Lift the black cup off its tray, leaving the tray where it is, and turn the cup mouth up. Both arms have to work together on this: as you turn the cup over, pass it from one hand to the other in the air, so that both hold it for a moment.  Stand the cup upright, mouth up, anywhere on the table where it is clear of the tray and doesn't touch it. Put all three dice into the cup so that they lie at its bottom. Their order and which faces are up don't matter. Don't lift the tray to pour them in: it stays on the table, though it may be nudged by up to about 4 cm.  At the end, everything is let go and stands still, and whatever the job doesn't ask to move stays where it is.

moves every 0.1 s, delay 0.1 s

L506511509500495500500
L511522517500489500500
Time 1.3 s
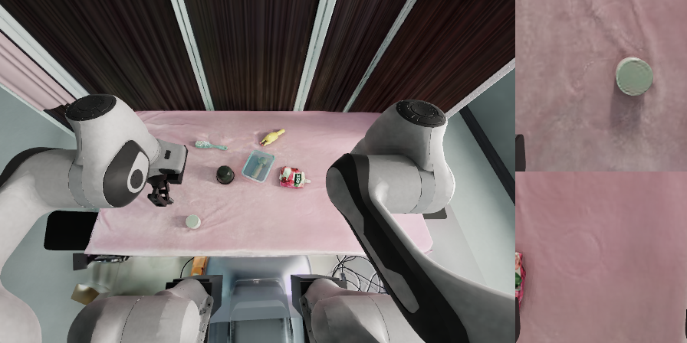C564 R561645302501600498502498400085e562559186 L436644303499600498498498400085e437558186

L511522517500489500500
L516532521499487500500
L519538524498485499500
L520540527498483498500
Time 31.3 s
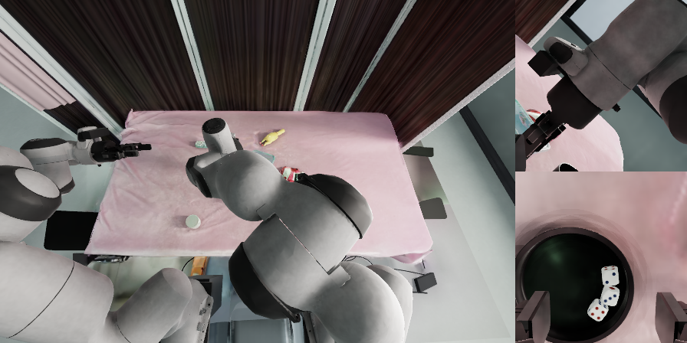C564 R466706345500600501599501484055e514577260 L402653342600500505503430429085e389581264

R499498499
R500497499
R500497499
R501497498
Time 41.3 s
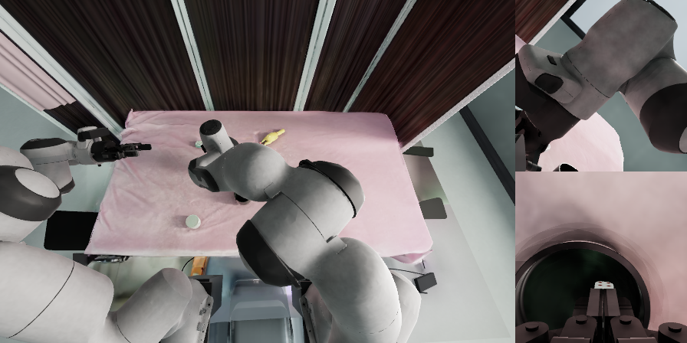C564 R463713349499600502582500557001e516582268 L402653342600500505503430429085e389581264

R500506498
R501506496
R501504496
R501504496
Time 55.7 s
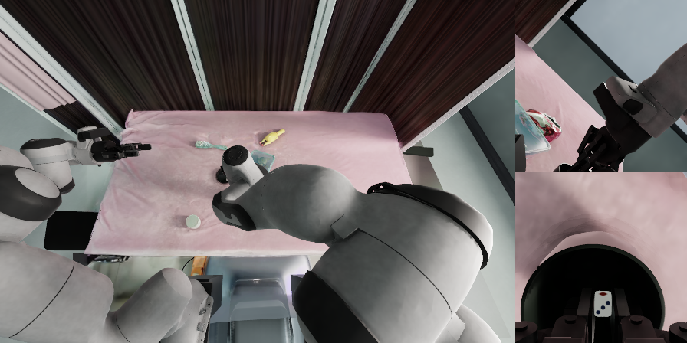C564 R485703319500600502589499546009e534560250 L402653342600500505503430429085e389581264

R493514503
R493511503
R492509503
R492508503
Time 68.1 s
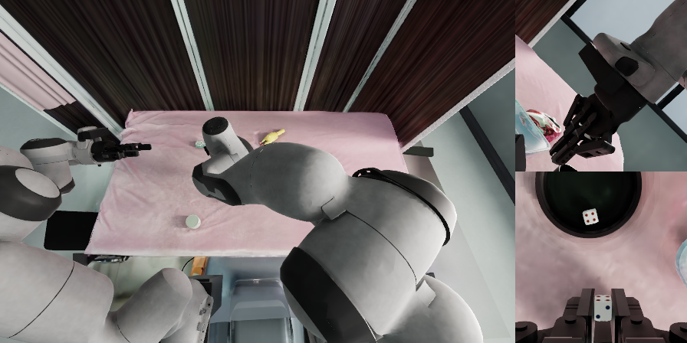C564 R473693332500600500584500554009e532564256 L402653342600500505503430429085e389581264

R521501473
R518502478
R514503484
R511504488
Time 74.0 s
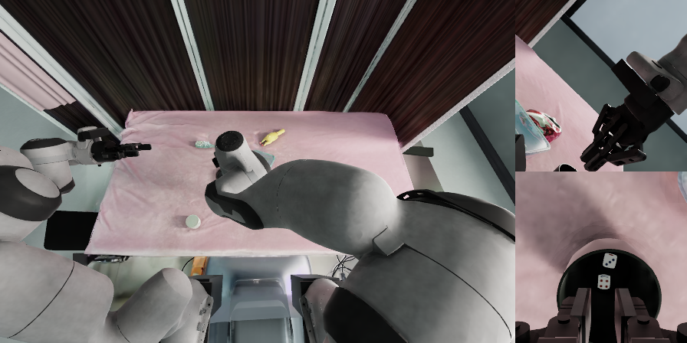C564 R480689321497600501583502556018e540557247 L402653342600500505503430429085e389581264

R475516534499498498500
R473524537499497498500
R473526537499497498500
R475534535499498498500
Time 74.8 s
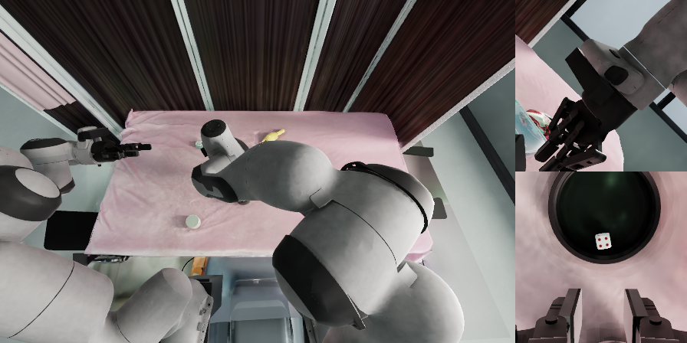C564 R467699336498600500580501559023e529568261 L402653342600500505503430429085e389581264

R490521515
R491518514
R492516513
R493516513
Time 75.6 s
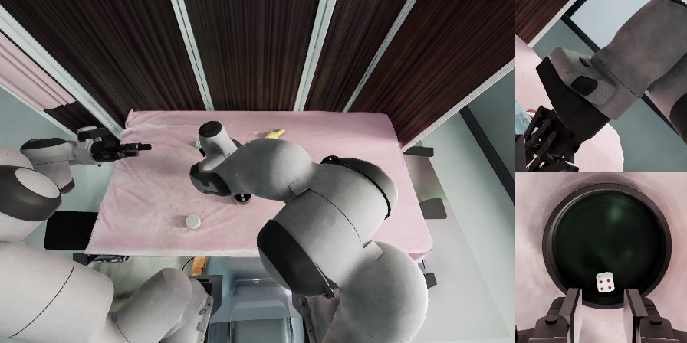C564 R464706340499600499580502560023e524574267 L402653342600500505503430429085e389581264

R495514510
R496511509
R497509507
R498508507
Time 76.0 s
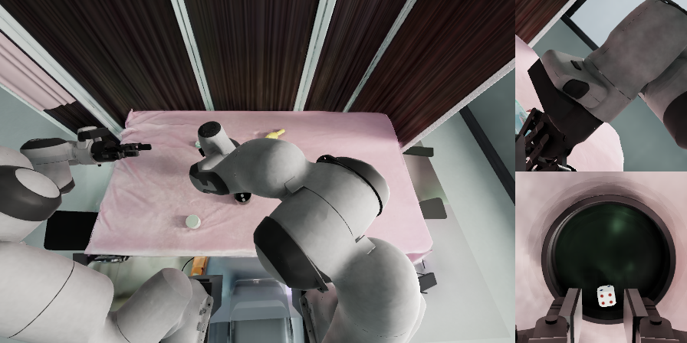C564 R463708341499600499580502560023e523576268 L402653342600500505503430429085e389581264

R498507506
R498507506
R499507506
R499506505
R500504504
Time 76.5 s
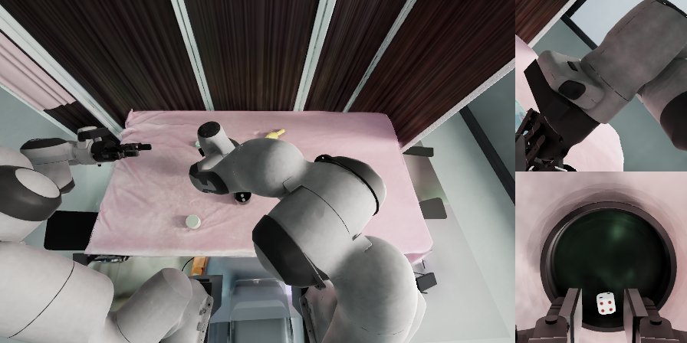C564 R462709342499600499579501561023e523577269 L402653342600500505503430429085e389581264

R500501502
hold
R500498499
R500498499
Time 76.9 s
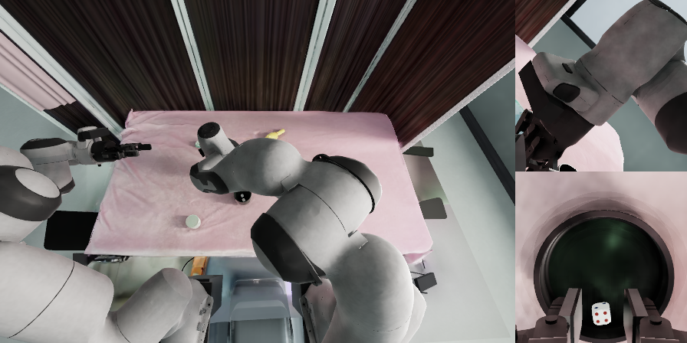C564 R462710343499600500579501561023e522578270 L402653342600500505503430429085e389581264

R501498498
R501498498
R501498499
R501498499
R501498498
R501498498
R500503499500499500500
R499508501500498500500
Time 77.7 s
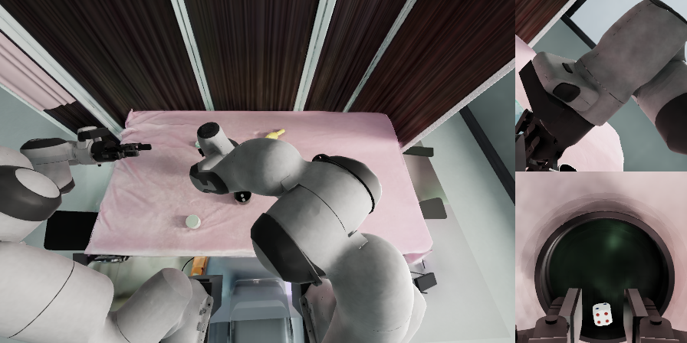C564 R462710343499600500579500561023e522578270 L402653342600500505503430429085e389581264

R499508501
R500512501
R500514500
R500515500
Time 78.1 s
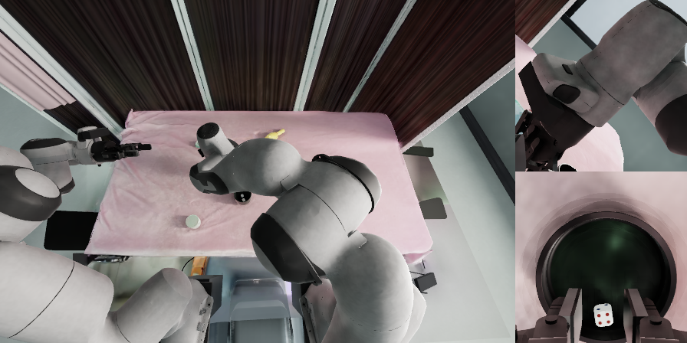C564 R462711343499600501579500562023e522579270 L402653342600500505503430429085e389581264

R501515499
R503515497
R503513497
R503511497
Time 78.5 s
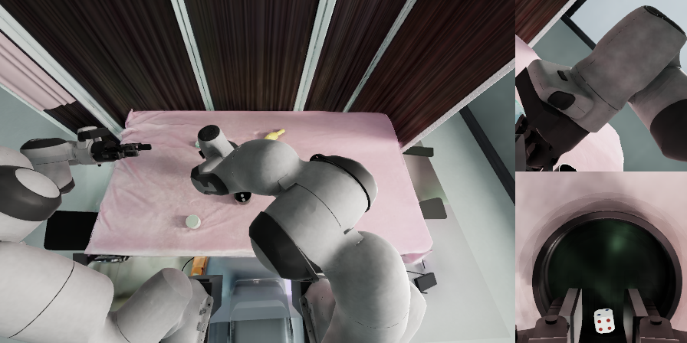C564 R462713343499600501579500562023e521580270 L402653342600500505503430429085e389581264

R503510497
R503508498
R503507498
R502506499
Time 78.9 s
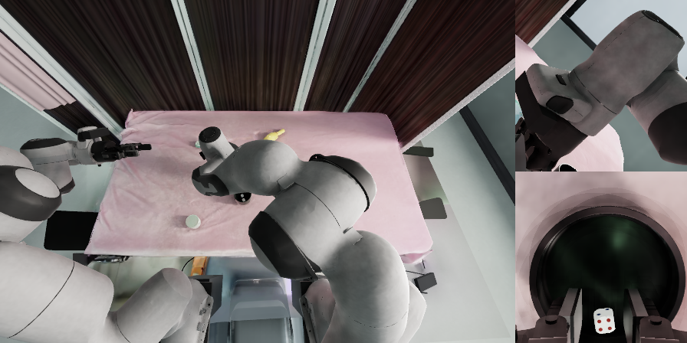C564 R462715342499600501579500562023e521580271 L402653342600500505503430429085e389581264

R502506499
R502506499
R502506499
R501506499
R501504499
R500502500
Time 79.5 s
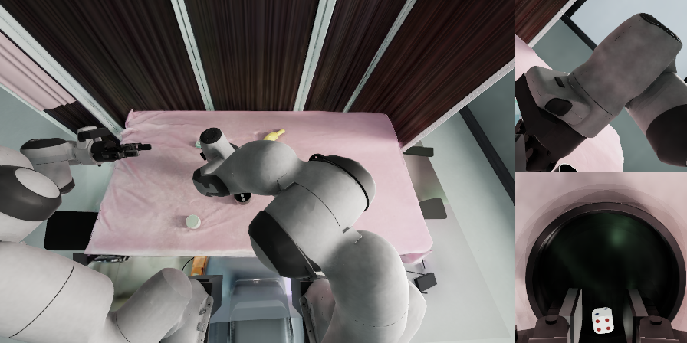C564 R463716342499600501579500562023e521580271 L402653342600500505503430429085e389581264

hold
hold
hold
R502499498500499500493
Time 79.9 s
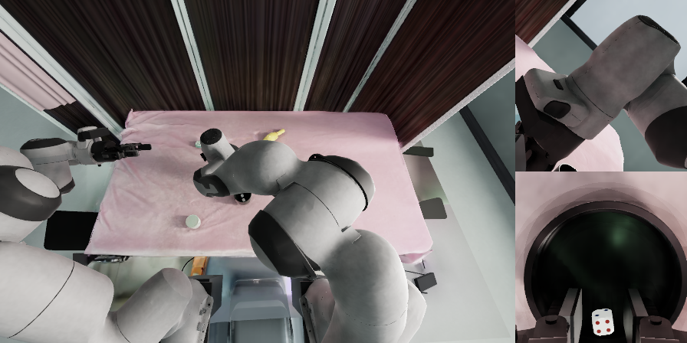C564 R463716342499600500578500562023e521581271 L402653342600500505503430429085e389581264

R504499496500499500493
R504499496500500500493
R503499496
R503498496
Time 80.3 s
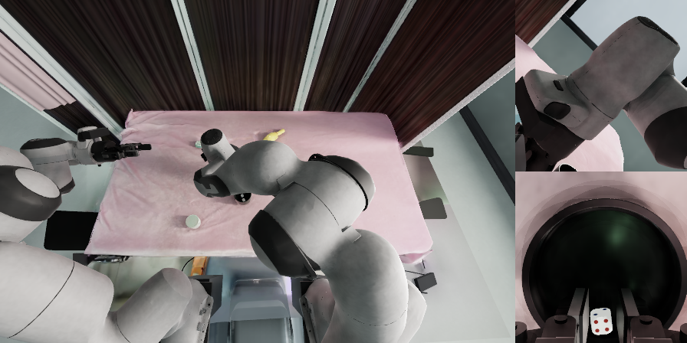C564 R463717342499600500578500563016e521581271 L402653342600500505503430429085e389581264

R502497496
R502497496
R502497496
R502497496
R502497497
R502497498
R500497500
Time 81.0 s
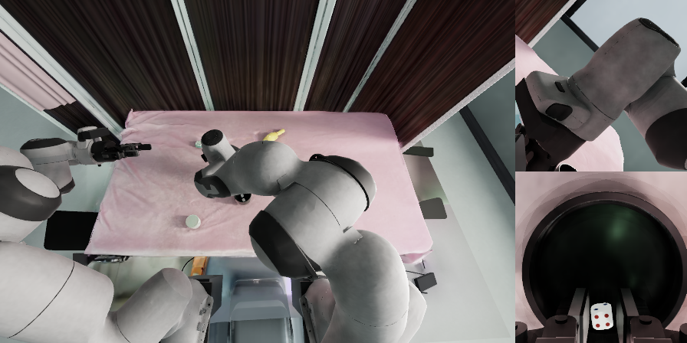C564 R464717341499600500578500563016e521580271 L402653342600500505503430429085e389581264

R498498503
R498499503500500500484
R498500503500500500484
R498501502500500500484
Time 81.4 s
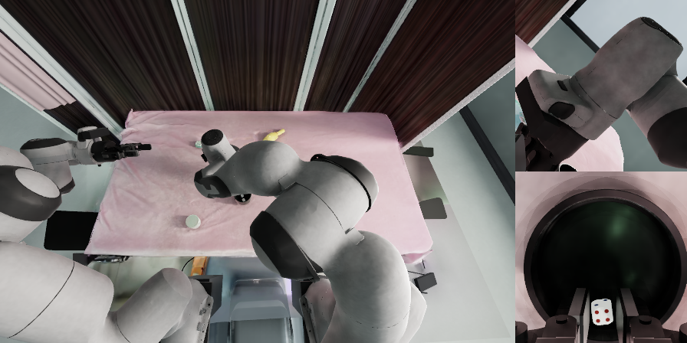C564 R464716341499600501578500563012e522579271 L402653342600500505503430429085e389581264

R498501502500500500491
R498501502500500500491
R499501502500500500491
R499501503
R499501503
R499501503
R498501502
R498485502
R498469502
R501453499
R505441494
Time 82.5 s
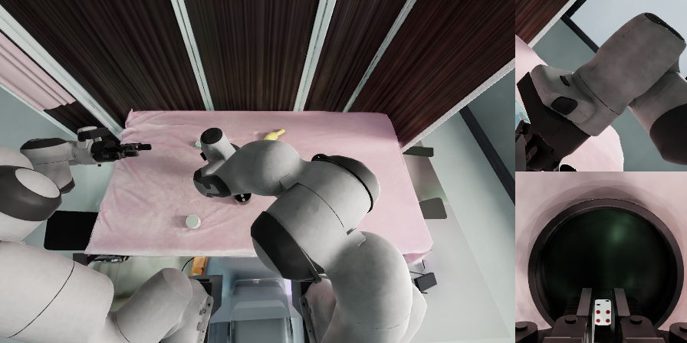C564 R463713342498600501578500563009e523578270 L402653342600500505503430429085e389581264

R517441479
R529446465
R539465453
R543480447
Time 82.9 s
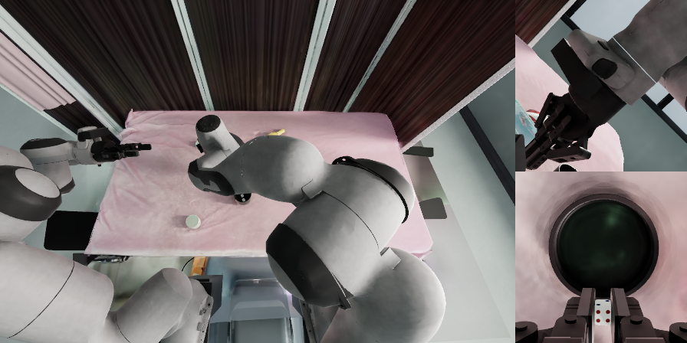C564 R465697340498600502578501563009e528570263 L402653342600500505503430429085e389581264

R541491449
R530497463
R524502470
R519505476
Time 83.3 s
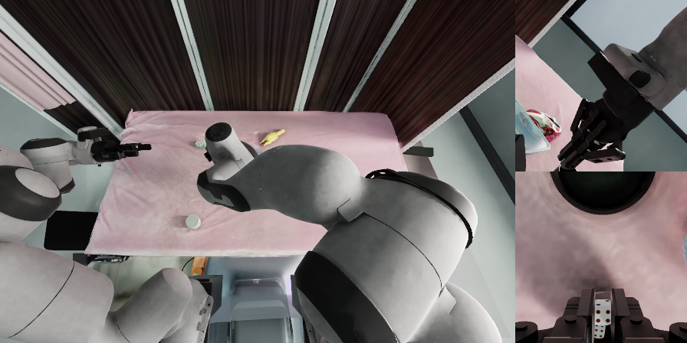C564 R475693328499600500578500563009e535562255 L402653342600500505503430429085e389581264

R517506479
R516506481
R514504483
R513502485
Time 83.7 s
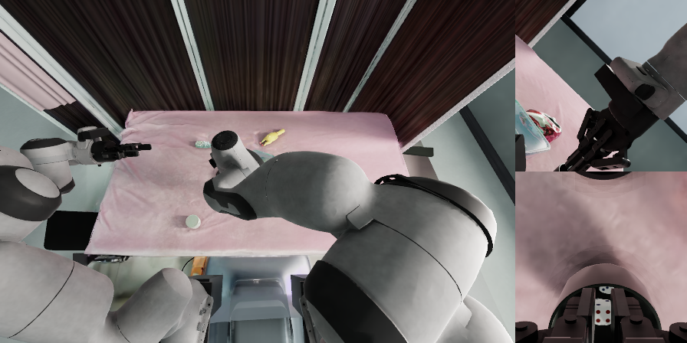C564 R479695323499600500578500563009e537560253 L402653342600500505503430429085e389581264

R512500487
R511500488
R511500488
R510500489
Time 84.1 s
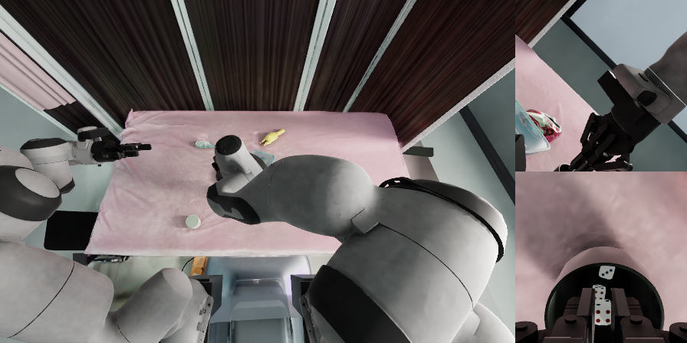C564 R481696321499600500578500563009e538559251 L402653342600500505503430429085e389581264

R508500490
R506499493
R505498494
R505498495
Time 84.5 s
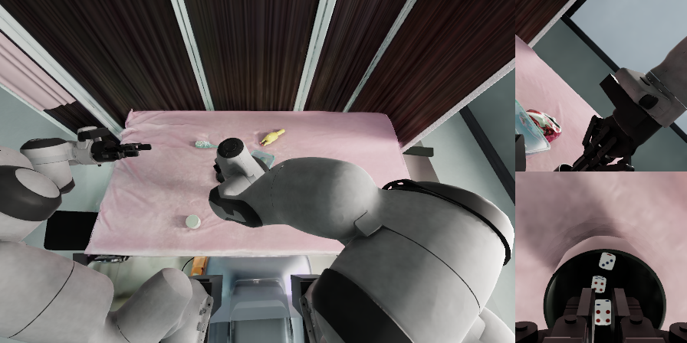C564 R482697319499600500578500563009e539559251 L402653342600500505503430429085e389581264

R505498496
R504498496
R503498497
R501499498
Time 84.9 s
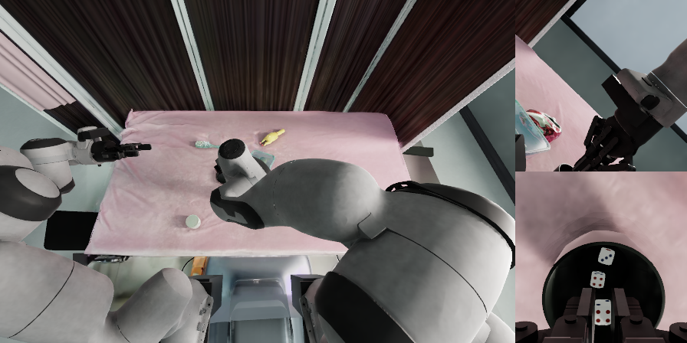C564 R483697319499600500578500563009e539558250 L402653342600500505503430429085e389581264

hold
hold
hold
hold
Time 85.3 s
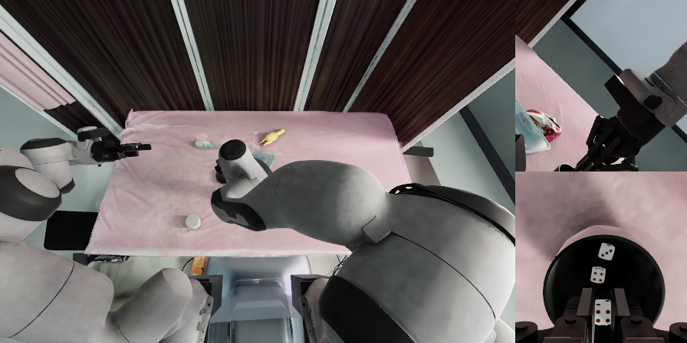C564 R483696318499600501578500563009e540558249 L402653342600500505503430429085e389581264

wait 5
R502509499500493500491
R505515498500487500491
R506517497499485500491
R505520498499485500491
R503519499499486500491
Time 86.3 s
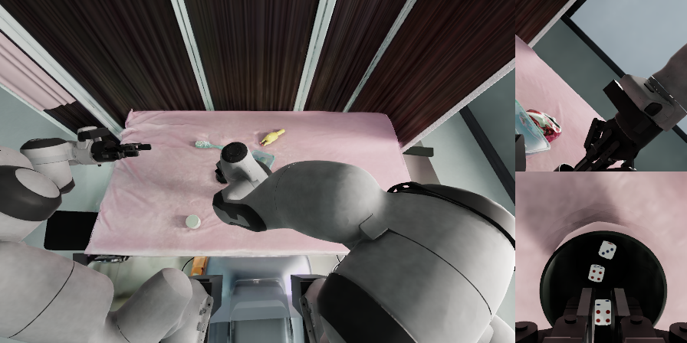C564 R484699317499600501571500571009e540558250 L402653342600500505503430429085e389581264

R501517501500487500491
R500516501500488500491
R499514501500490500491
R500514501499493500491
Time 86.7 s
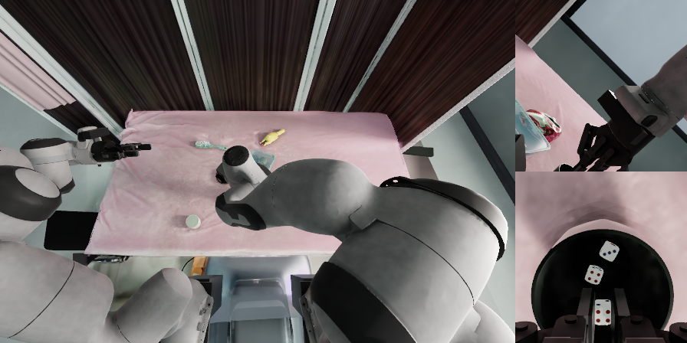C564 R485702317499600501563500578009e539560252 L402653342600500505503430429085e389581264

R500514501499496500491
R500512501
R500509502
R499506502
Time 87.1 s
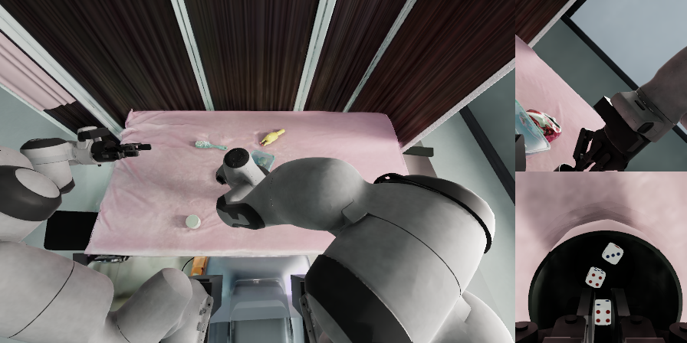C564 R485705317499600500559501581009e537561254 L402653342600500505503430429085e389581264

R499504502
R499503503
R499503503
R499503503
R499503503
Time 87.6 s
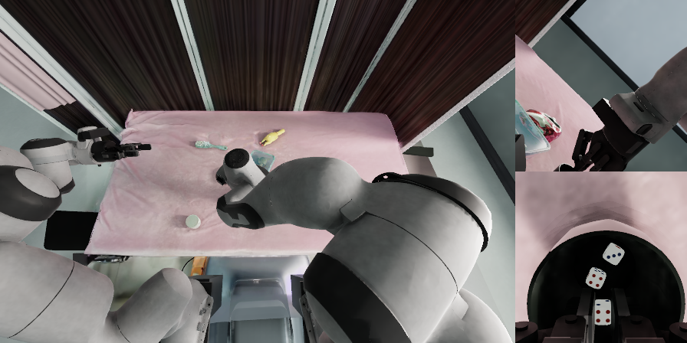C564 R485706317499600500558501581009e537561255 L402653342600500505503430429085e389581264

R499503502
R498502502
R498500501
hold
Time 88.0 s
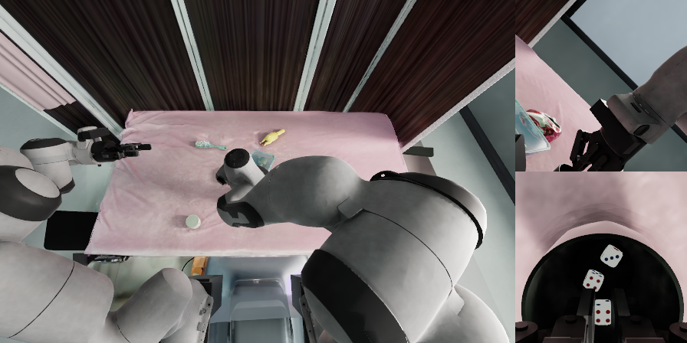C564 R485707317499600500558501582009e537562255 L402653342600500505503430429085e389581264

hold
hold
hold
hold
R501499499500500500514
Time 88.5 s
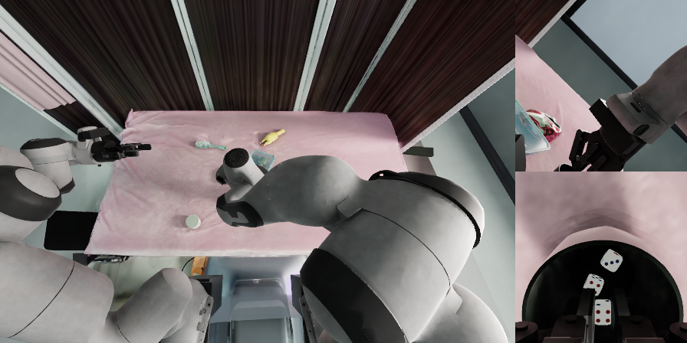C564 R485707318499600500558501582009e537562256 L402653342600500505503430429085e389581264

R501498499500500500505
R502484498500500500505
R504470496
R504454496
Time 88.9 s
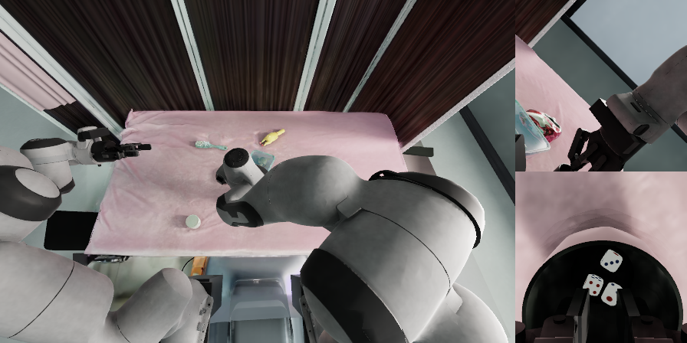C564 R485706318499600500558501582015e537561255 L402653342600500505503430429085e389581264

R504442495
R503435496
R501433497
R501443496499500500540
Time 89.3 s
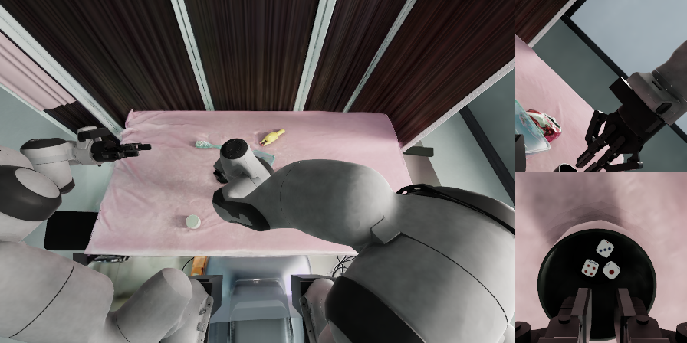C564 R485693319499600501557500582014e542557248 L402653342600500505503430429085e389581264

R500453494499500501540
R501468493498501501540
R501480492498501501540
R501489492497501501540
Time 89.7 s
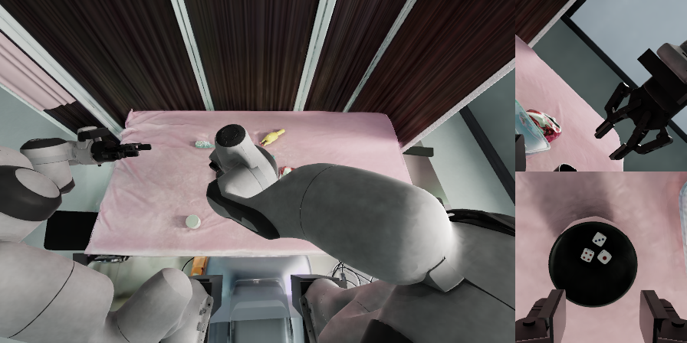C564 R485679319500600502557498582045e547554240 L402653342600500505503430429085e389581264

R501494493497501501533
R500496493497501501520
R500496493498500501508
R500495493
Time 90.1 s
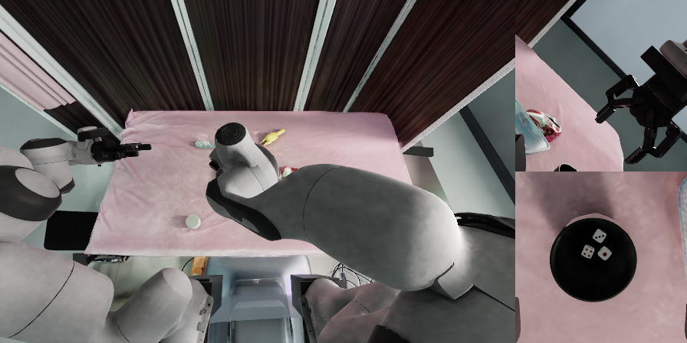C564 R485678319500600502557498582084e548553239 L402653342600500505503430429085e389581264

R500495494
R501495496
R501497498
R501499499
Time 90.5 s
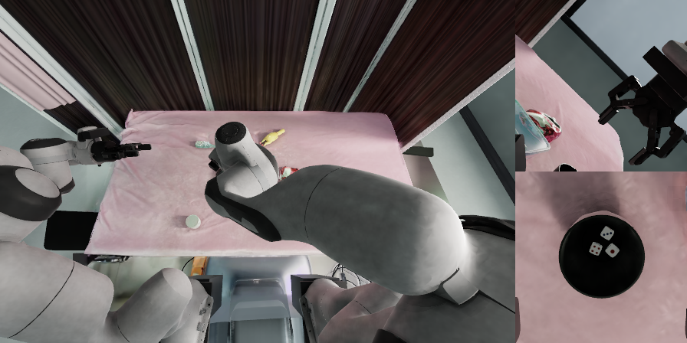C564 R485677318499600500557500582084e548553239 L402653342600500505503430429085e389581264

hold
R501502499
R501502499
R501502499
R501502499
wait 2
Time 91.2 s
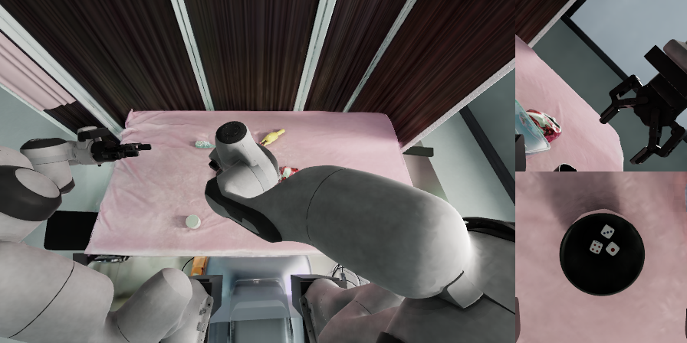C564 R485677317499600500557500582084e548553238 L402653342600500505503430429085e389581264

hold
hold
hold
hold
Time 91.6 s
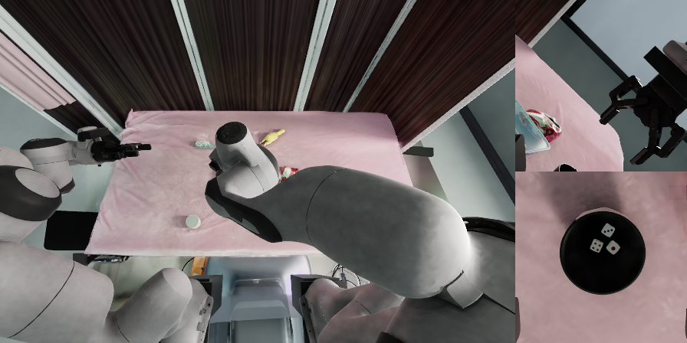C564 R485677317499600500557501582084e548553238 L402653342600500505503430429085e389581264

hold
hold
hold
hold
